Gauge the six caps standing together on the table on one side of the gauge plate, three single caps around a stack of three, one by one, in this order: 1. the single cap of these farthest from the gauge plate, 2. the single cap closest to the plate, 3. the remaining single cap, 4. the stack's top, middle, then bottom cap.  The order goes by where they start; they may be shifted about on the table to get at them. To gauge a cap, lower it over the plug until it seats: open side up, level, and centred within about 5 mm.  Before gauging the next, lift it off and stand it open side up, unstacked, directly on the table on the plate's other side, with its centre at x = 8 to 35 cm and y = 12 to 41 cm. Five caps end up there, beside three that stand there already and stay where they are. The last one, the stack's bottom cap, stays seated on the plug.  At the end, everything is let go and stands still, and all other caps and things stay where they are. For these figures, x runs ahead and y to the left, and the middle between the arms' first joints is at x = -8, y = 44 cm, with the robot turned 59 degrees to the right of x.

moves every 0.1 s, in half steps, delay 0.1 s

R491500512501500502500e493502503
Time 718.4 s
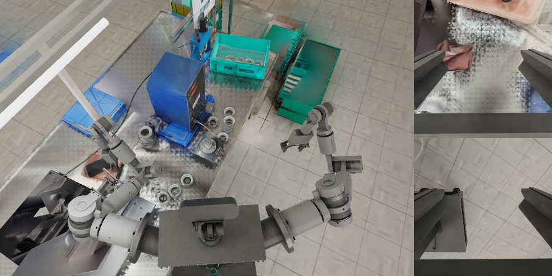C563 R606815392499600499600501507076e643781357 L370818373501600498494502600075e415781348

R462504540506502510500e473508508
R429506582513502515500e451514517
R405506617520502521500e427516524
R386504644526502522500e407516528
R379502659526502520500e392512530
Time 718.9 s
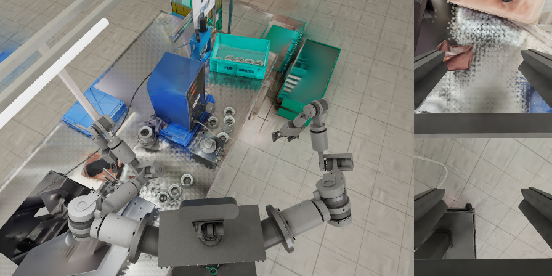C563 R591816414488599512599511507075e632782360 L370818373501600498494502600075e415781348

R376502662527498515500e378504529
R377502656529496509500e371498525
R378502642529492501500e370490519
R383504623526488494500e374484514
R388502601525486491500e384478506
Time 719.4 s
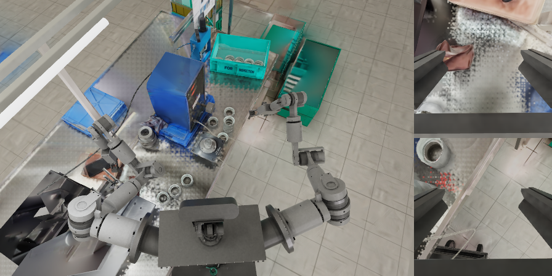C563 R561816456481591538598514516075e602782367 L370818373501600498494502600075e415781348

R395500578521484489500e397478501
R407500554517484488500e415478496
R426500534513486489500e435484495
R453504516506492493500e462490495
R479504503e484496496
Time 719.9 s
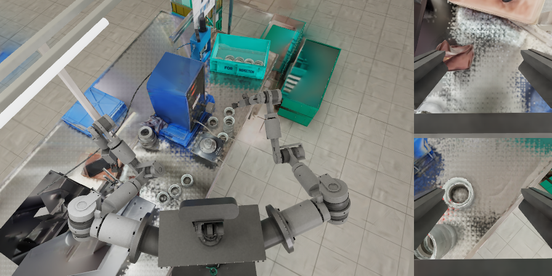C563 R540815473484585551595499530075e580777367 L370818373501600498494502600075e415781348

R493504496
R495504495
R494506492
R494506492
R495506495
R497504497
R499502498
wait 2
R494512507502494500500e504502499
R482544525504480501500e512502501
R474574541505470503500e521500507
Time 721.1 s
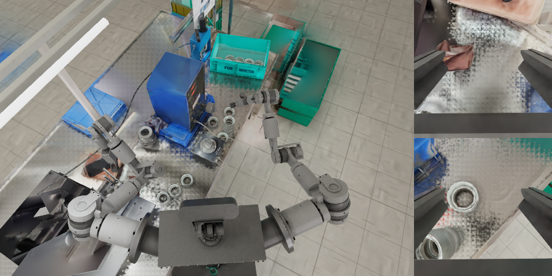C563 R536817475482584551594499535075e578776368 L370818373501600498494502600075e415781348

R479588544507470506500e527500508
R487582538507476506500e525498508
R494554525505486503500e515498506
R500520510e505498503
hold
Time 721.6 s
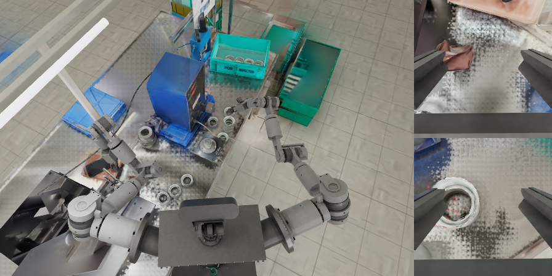C563 R533837483469581549584499554075e583777369 L370818373501600498494502600075e415781348

hold
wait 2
R500512502
R499522504
R499526506
R499524506
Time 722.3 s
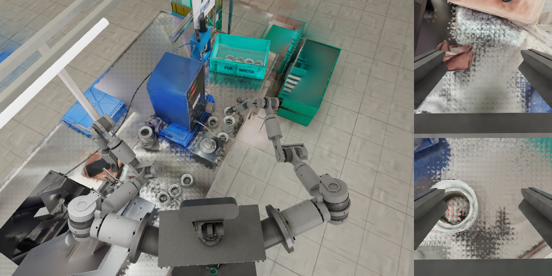C563 R532838484469581550584498555075e583776369 L370818373501600498494502600075e415781348

R501524506
R501526506
R501526506
R499524506
R508516510
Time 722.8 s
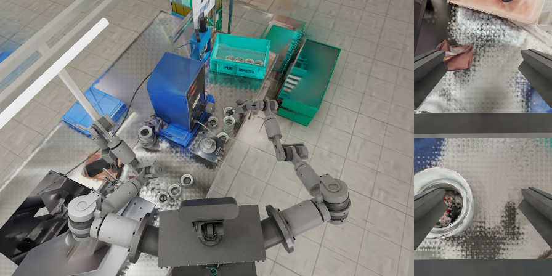C563 R532846485469581550584498555075e584775370 L370818373501600498494502600075e415781348

R516508512
R521502515
R523502516
R523500516
R523498514
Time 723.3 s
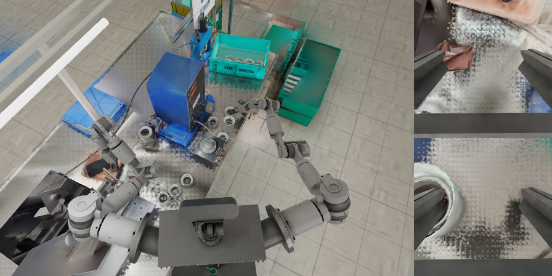C563 R537847489469581550584499555075e586772373 L370818373501600498494502600075e415781348

R523498514
R523500516
R523500516
R522498513
R514500509
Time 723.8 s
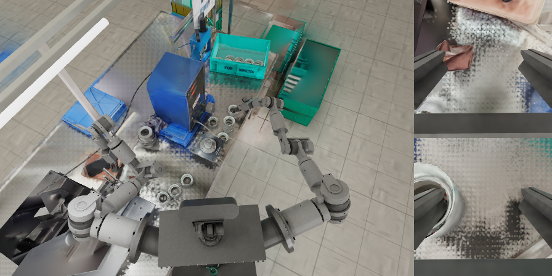C563 R543847492469581550584499555075e589769376 L370818373501600498494502600075e415781348

R503490503
R500478500
R499474498
R497476497
R497476497
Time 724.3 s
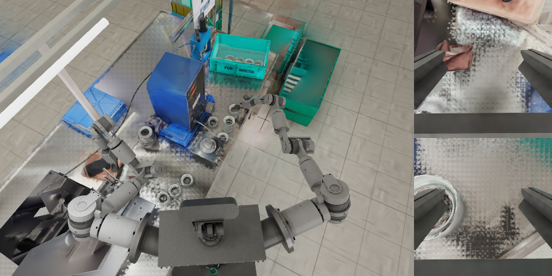C563 R544842494469581550584499554075e589768376 L370818373501600498494502600075e415781348

R499476498
R499474498
R499474498
R498486500
hold
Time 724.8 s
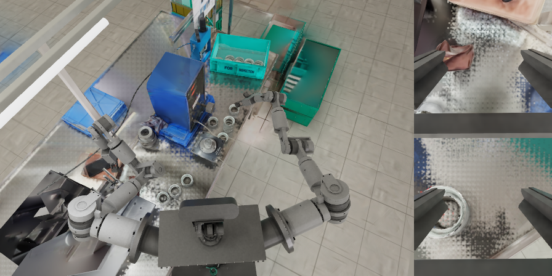C563 R543836493469581550584499554075e589769376 L370818373501600498494502600075e415781348

hold
hold
R497502493500496502500e504502499
R487502478501484506500e511518490
R477502460504472509500e517534479
R471496450509466512500e523546471
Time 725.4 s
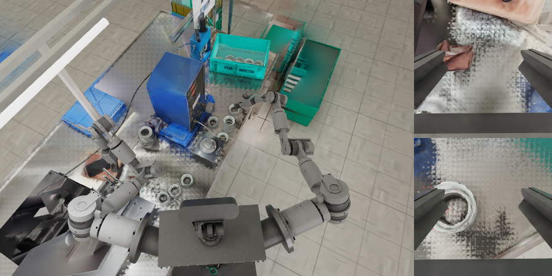C563 R540836490462579548579500562075e590771374 L370818373501600498494502600075e415781348

R473490447511464513500e526546467
R480484454512470511500e523538472
R488486471510482509500e515524481
R497496487503492503500e504510491
hold
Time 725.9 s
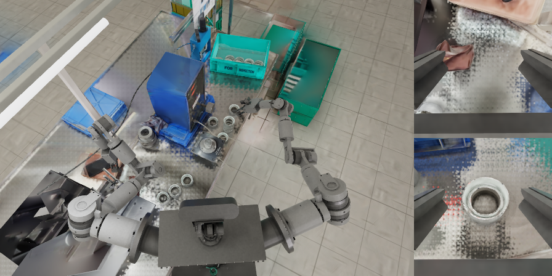C563 R536833479445571543561499580075e595780368 L370818373501600498494502600075e415781348

hold
hold
hold
R500512502
R499524504
R501528504
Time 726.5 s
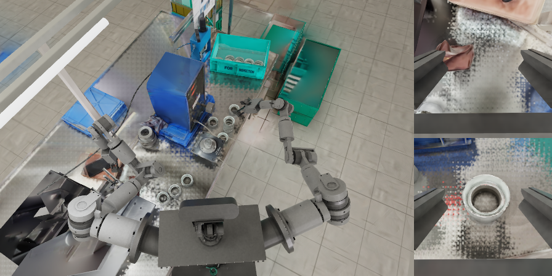C563 R536835479444571543560499580075e595780368 L370818373501600498494502600075e415781348

R500526502
R501528502
R501528504
R497526503
R497524505
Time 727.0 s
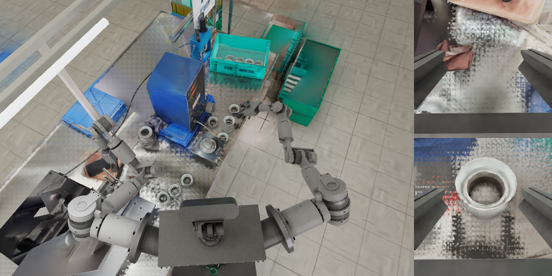C563 R536843480444572542560499580075e595780368 L370818373501600498494502600075e415781348

R497514503
R492508508
R487508511
R488506509
R489504510
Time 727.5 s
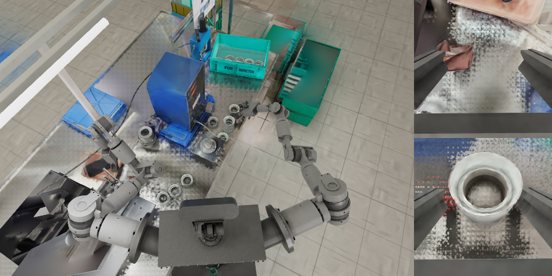C563 R534846482444572542560499580075e594777371 L370818373501600498494502600075e415781348

R488504509
R488502509
R490502508
R495500505500500502495
R500498502500500502495
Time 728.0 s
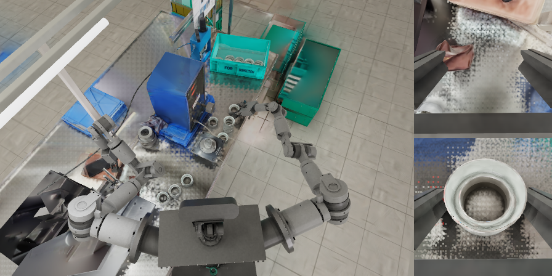C563 R531848484444571542560499580075e593773373 L370818373501600498494502600075e415781348

R502500500500500500489
R500500500500500500489
R500500500500500500489
R500500500500500500495
R500500500500500500495
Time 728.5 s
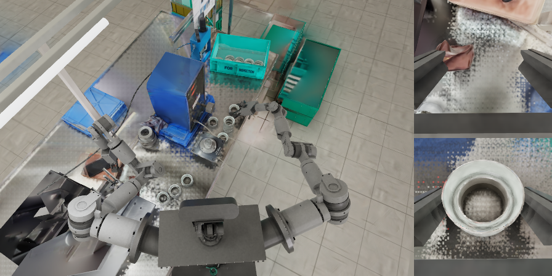C563 R531847484444571542560499580070e593773374 L370818373501600498494502600075e415781348

R500492500500500500495
R500482500500500500505
R500480500
R498480500
R498480500
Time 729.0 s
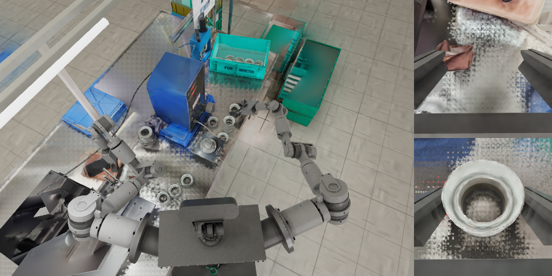C563 R532845484444572542560500580070e593773373 L370818373501600498494502600075e415781348

R500480500
R500488500
hold
hold
hold
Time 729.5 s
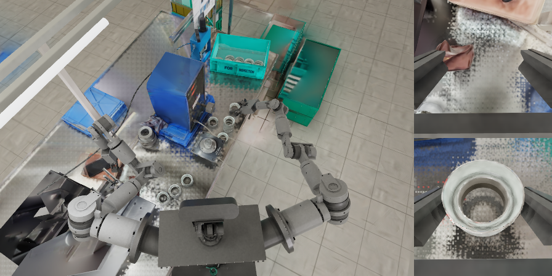C563 R532842483444572542560500580070e593774373 L370818373501600498494502600075e415781348

hold
R501494504502502500500e500504498
R506478512504504499500e503506497
R506454518506506499500e507506497
R501430521508506500500e511506498
R492412517512504501500e513508497
R475400502512502503500e517512496
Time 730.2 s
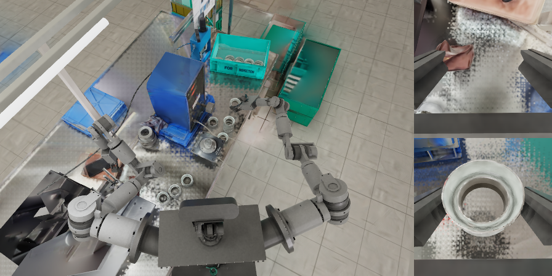C563 R531830487446569548564496577070e595776372 L370818373501600498494502600075e415781348

R454396479512498503500e520512494
R431400451512492503500e522514493
R410414417507486504500e527516492
R398434384503482503500e529514492
R394460354502478500500e529514490
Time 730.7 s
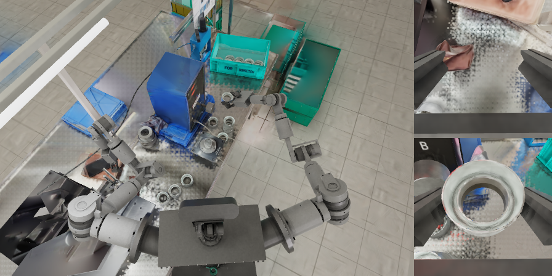C563 R514805474441563550560493580070e600779370 L370818373501600498494502600075e415781348

R399488333497474497500e529514492
R413512317493474494500e526510494
R432528316491474494500e526510494
R452538329490476491500e522508493
R471538353490482491500e517506496
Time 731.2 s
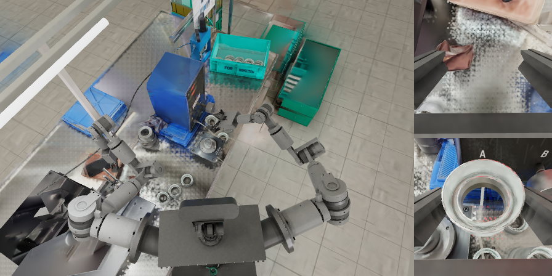C563 R491806429433567532540496591070e607783368 L370818373501600498494502600075e415781348

R485534388491486494500e515504495
R495520435495492497500e511502498
R500508475e504500499
R499500496
hold
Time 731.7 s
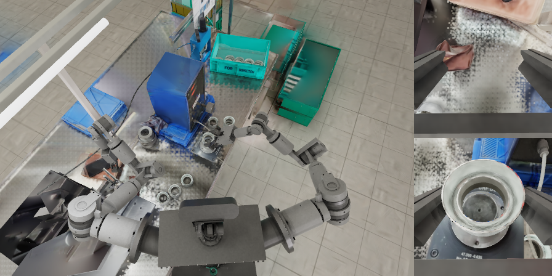C563 R489811409434571523533500594070e610784367 L370818373501600498494502600075e415781348

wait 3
R499510496
R496518491
R496522493
R497522493
R499512496
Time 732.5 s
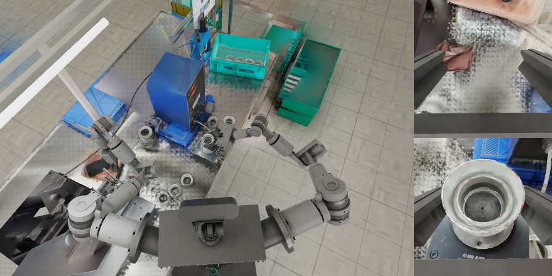C563 R488815408434571523533500594070e610785366 L370818373501600498494502600075e415781348

R498512500
R500516500
R500514500
R500514500e494512488
R500512500e494512488
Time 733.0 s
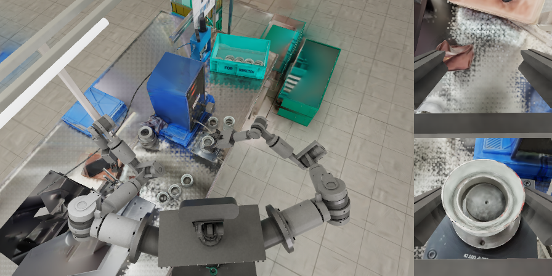C563 R488818407434571523533500595070e611787364 L370818373501600498494502600075e415781348

R499512498
R500512500
R500510500
R500508500
R498508500
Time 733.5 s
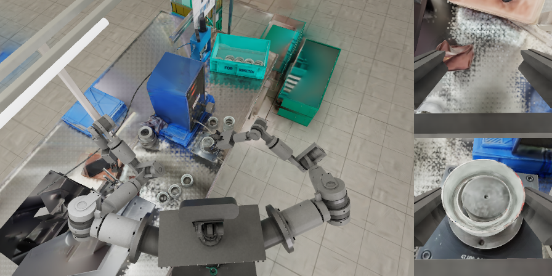C563 R488821407434571523533500594070e611789362 L370818373501600498494502600075e415781348

R498508500
R500508500
R500506500
hold
R500504500
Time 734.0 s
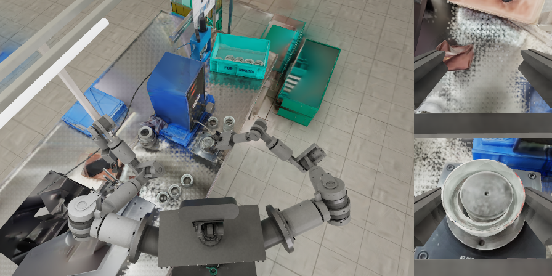C563 R488823407434571523533500594070e611789361 L370818373501600498494502600075e415781348

R500504500
R500506500
R500506500
R500504500
R500504500
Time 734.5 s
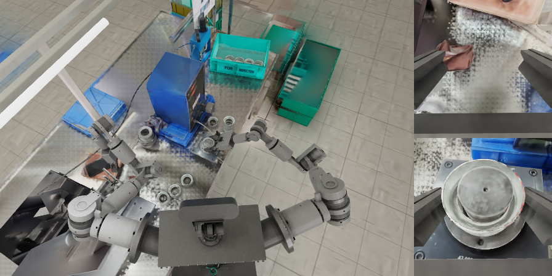C563 R488824407434571523533500594070e611790361 L370818373501600498494502600075e415781348

R498504500
R500506500
R500504500
R500504500
hold
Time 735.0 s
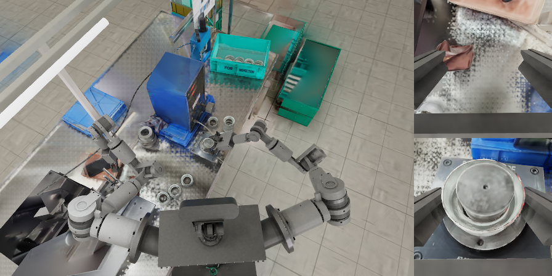C563 R488825407434571523533500594070e611789361 L370818373501600498494502600075e415781348

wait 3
R498472501e495490513
R498420501e485468536
R498406501e483464539
R498448501e489480520
R500488500
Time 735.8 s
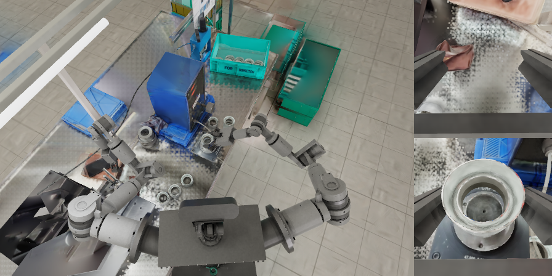C563 R487812408434571523533499594070e609785366 L370818373501600498494502600075e415781348

hold
hold
hold
hold
R466494480e469500501
R408482437e412500500
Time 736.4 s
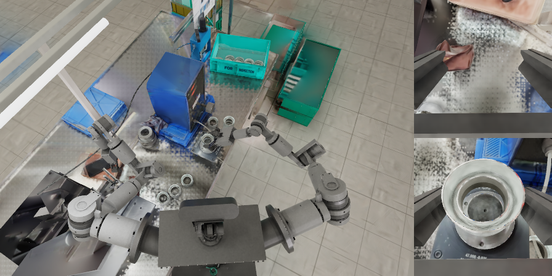C563 R487812407434571523533500594070e607785366 L370818373501600498494502600075e415781348

R396474426502500500500e398500497
R444482458e445498497
R488494491
hold
hold
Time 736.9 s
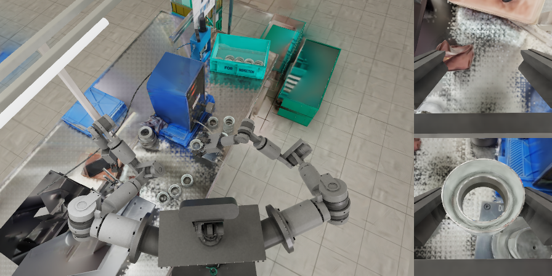C563 R472808396434571524533499594070e593785365 L370818373501600498494502600075e415781348

hold
R486512499498502500500e487504495
R448542486496506501500e460514478
R402576463493508503500e426526456
R371604437494506501500e402530436
R357616409496504499500e390528419
R360610389502502499500e392522409
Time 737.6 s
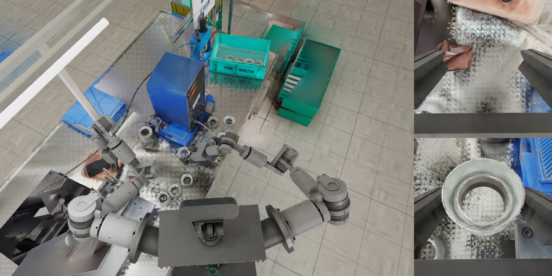C563 R451826389435572525539503592070e578790356 L370818373501600498494502600075e415781348

R377594383506498499500e404514410
R403564395506494499500e428508423
R442536431504494499500e456502451
R476512470e484500482
R495502495
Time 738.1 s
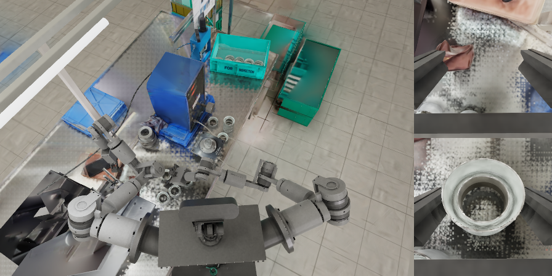C563 R427845365435572526537500593070e559793337 L370818373501600498494502600075e415781348

hold
hold
hold
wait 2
R500510500
R500520500
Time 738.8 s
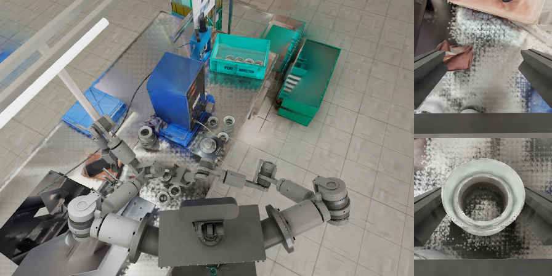C563 R427845365435572526537499593070e559793337 L370818373501600498494502600075e415781348

R500522500
R500518500
R500510500500500500514e506498512
R500504498500500500505e506496512
hold
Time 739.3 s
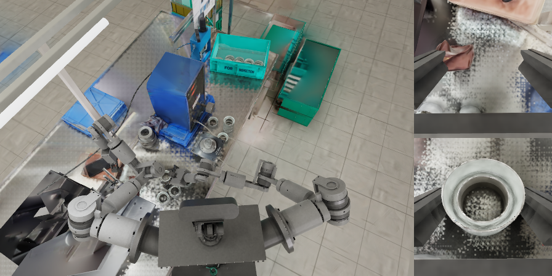C563 R426848365435571526537500593071e559793337 L370818373501600498494502600075e415781348

hold
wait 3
R500490500
R500478500
R501474502
R501474502
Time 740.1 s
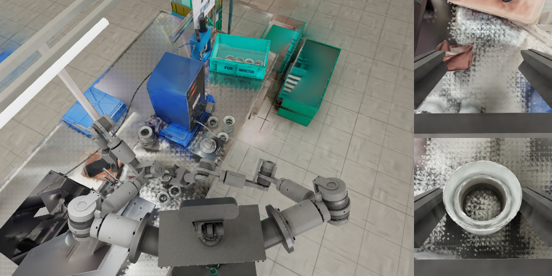C563 R426846365435571526537499593073e559792339 L370818373501600498494502600075e415781348

R503474503
R505474503e505490522
R505476505e505490524
R507476506
R507476504
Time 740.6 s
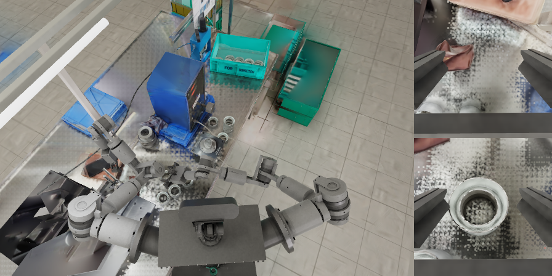C563 R427839366435571526537499593073e559790342 L370818373501600498494502600075e415781348

R505476503
R505476503
R507476506
R507476506
R505474503
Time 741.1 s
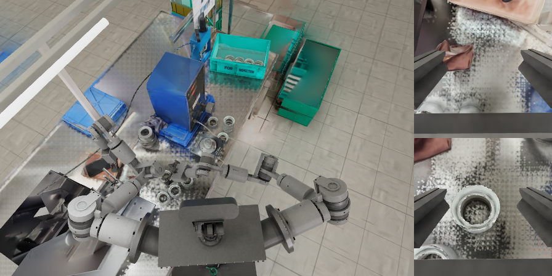C563 R429833367435571526537499593073e560789345 L370818373501600498494502600075e415781348

R505474503
R505476505
R507476506
R507476504
R505476503
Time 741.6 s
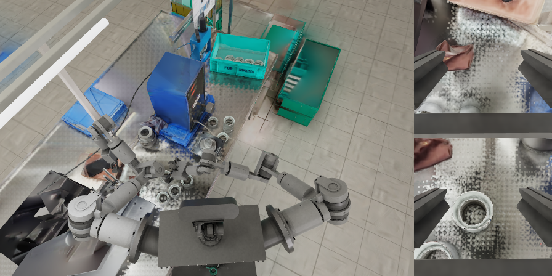C563 R431827368435571526537499593073e560787347 L370818373501600498494502600075e415781348

R505474503
R503484503
R501496502
hold
hold
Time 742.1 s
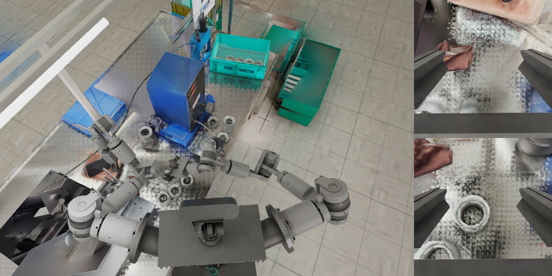C563 R431823369435571527537499593073e560786349 L370818373501600498494502600075e415781348

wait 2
R509500523500506500500e501500502
R536500584497524495500e502492511
R576500657491546488500e496478524
R620500707483564484500e496468534
R662498719477576482500e498460543
R698498700472584481500e501452548
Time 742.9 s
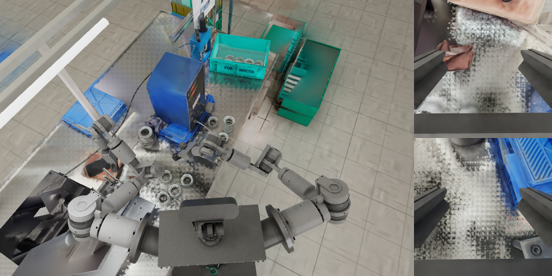C563 R451822403455579541569503572073e560781354 L370818373501600498494502600075e415781348

R713496661467586482500e501448548
R709496608462582485500e502446546
R685494560462572487500e505448540
R651492523465560490500e504454536
R606490502473544494500e504464526
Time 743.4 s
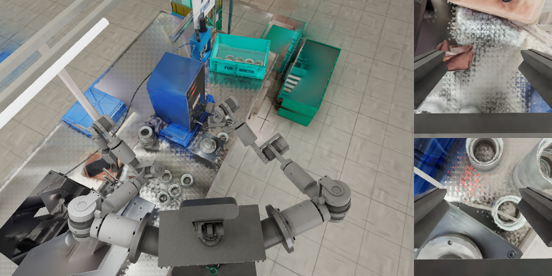C563 R503822435496595530600502505073e560769365 L370818373501600498494502600075e415781348

R561494496482526496500e503478515
R523496497494510499500e501490506
R504498499
hold
hold
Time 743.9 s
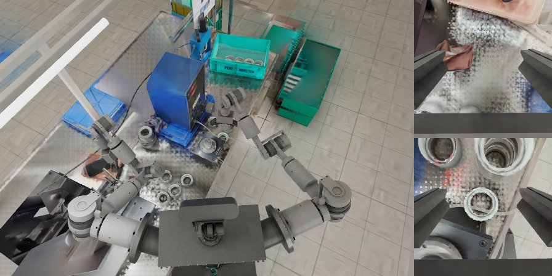C563 R514821435503598520599500488073e561764369 L370818373501600498494502600075e415781348

hold
R500512498500510500500
R500524498500518500500
R499526496500518500500
R501528496500520500500
R501528496500520500500
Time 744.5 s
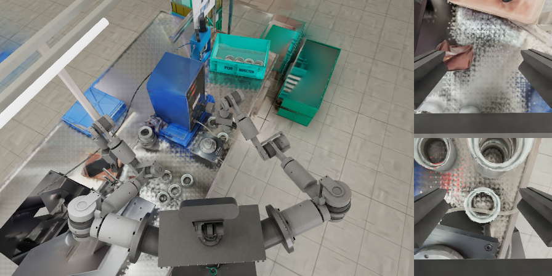C563 R514824435505598520597500476073e560765367 L370818373501600498494502600075e415781348

R501528496500520500500
R501528496500520500500
R501526496500520500500
R502526500500510500500
R501528502
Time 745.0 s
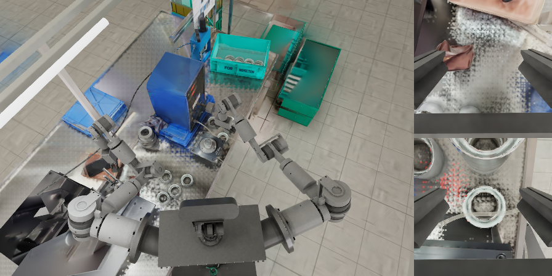C563 R515832434508598518591501458073e558766366 L370818373501600498494502600075e415781348

R503528505
R503528507
R503526505
R501528502
R501528502e493502494
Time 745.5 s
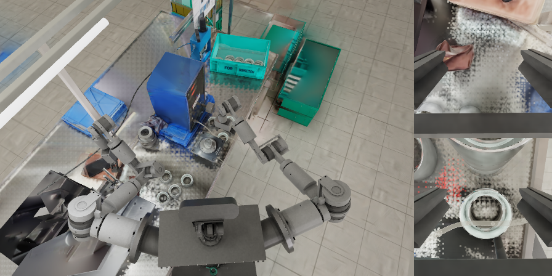C563 R515839435507598518591501458073e559768365 L370818373501600498494502600075e415781348

R500528500
R497526493498502500500
R494524488
R492516482500504500500
R491508477502506500500
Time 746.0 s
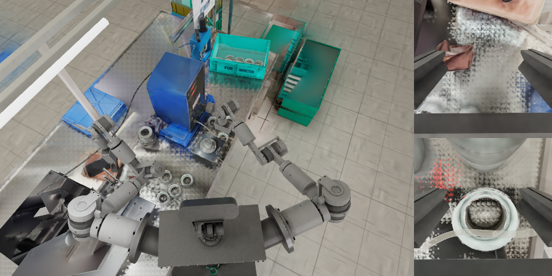C563 R515846434508598517590500457073e558769363 L370818373501600498494502600075e415781348

R487508474500506498500
R487508474
R493502486500502500495
R499502496500502500495
R500500500500500500495
